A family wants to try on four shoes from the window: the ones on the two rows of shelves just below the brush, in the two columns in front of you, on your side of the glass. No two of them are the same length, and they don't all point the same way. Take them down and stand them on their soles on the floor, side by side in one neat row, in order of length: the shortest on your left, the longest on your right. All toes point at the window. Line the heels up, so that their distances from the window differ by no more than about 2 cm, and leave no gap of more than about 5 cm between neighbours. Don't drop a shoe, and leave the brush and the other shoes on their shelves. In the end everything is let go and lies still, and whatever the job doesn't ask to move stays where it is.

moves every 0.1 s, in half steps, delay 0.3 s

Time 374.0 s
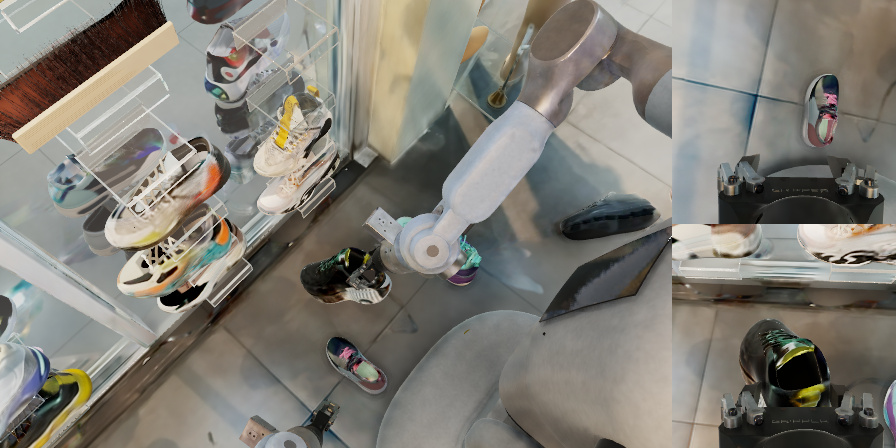C565 R509755340469594516557505582071e588636380 L495771266519595526547468582075e478633184

R516552499499510493490
R513550502499510496490e507538476
R514562500497512494490e507548468
R524576496496514490490
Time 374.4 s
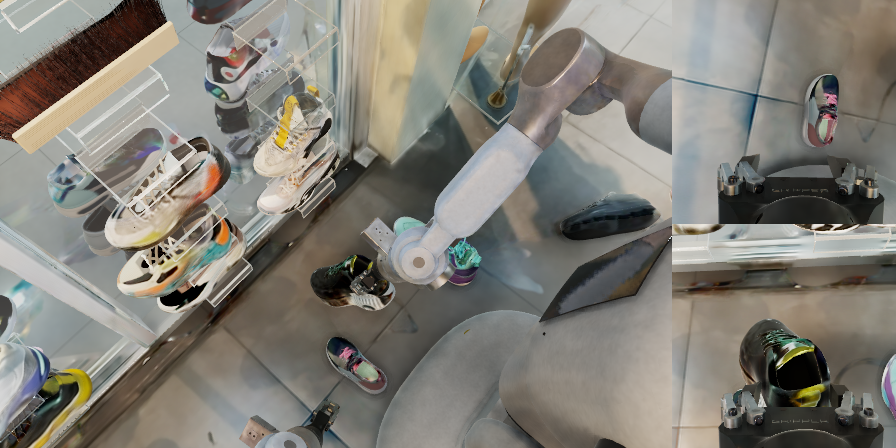C565 R512767340476595517565503576071e587643375 L495771266519595526547468582075e478633184

R520556497497510491490
R513544502500508494490
R513540499500506494490
R514540495497506494490
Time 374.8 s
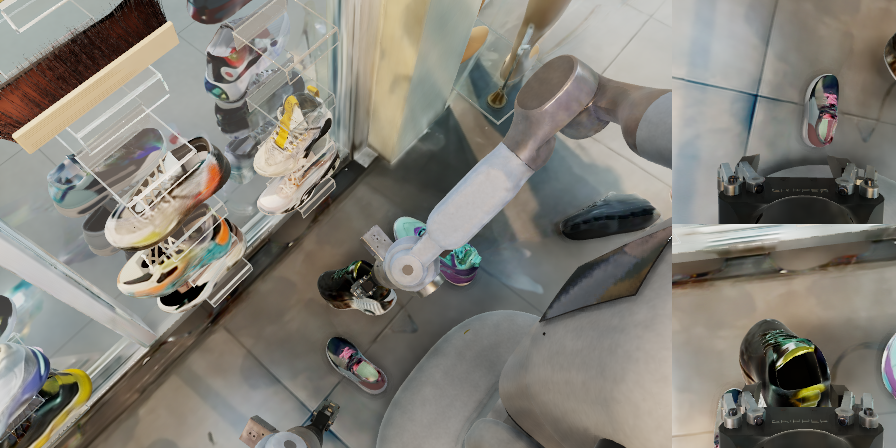C565 R514777341480596518571502570071e588650370 L495771266519595526547468582075e478633184

R513534496499506496490e509526477
R509528497e509524480
R513524493499502496490
R510520493499502496490
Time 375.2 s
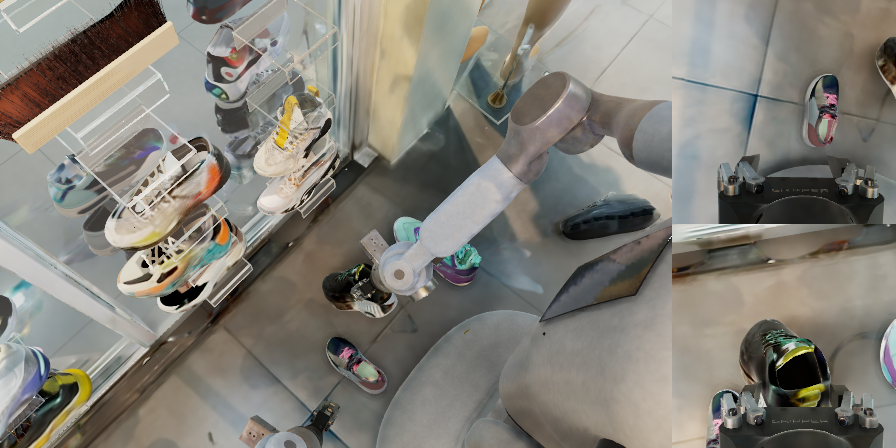C565 R516785342484597519576500566071e587654365 L495771266519595526547468582075e478633184

R506518494
R507518493497502497490
R510520493
R509514494
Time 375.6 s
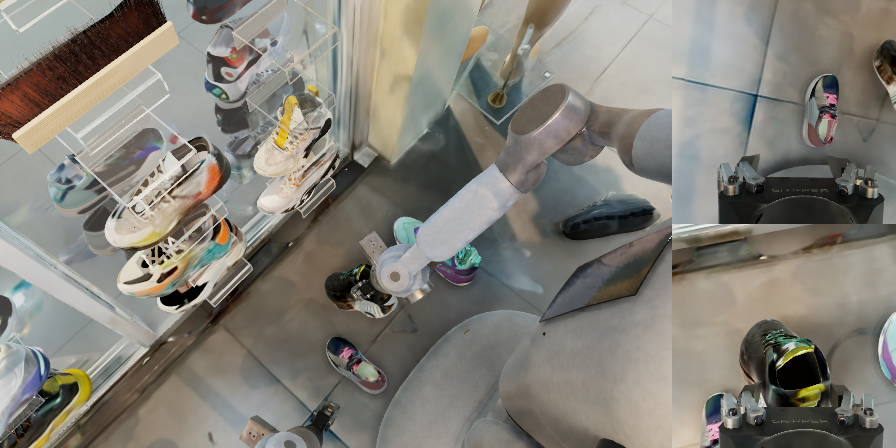C565 R517789343487597519577498563071e587657363 L495771266519595526547468582075e478633184

R507508490
R504504490e507510493
R504504490e507508493
R509504492
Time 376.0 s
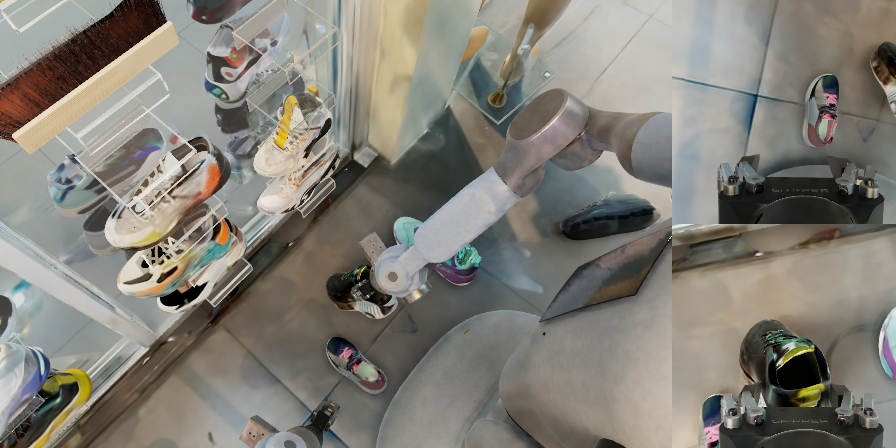C565 R517791343488597519579498562071e587658361 L495771266519595526547468582075e478633184

R511506494
R506502497
R503502497
hold
